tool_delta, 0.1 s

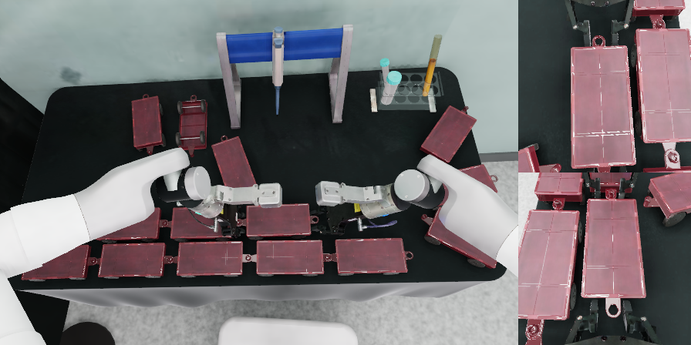R 79 846 241, -70 71 -1, -1 1 100, 30. L -107 843 238, 31 95 0, 0 0 -100, 31. Camera 886, -6 92 40, 100 7 0

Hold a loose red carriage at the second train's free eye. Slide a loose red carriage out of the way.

R506499471498500500501 L508496476500498504501
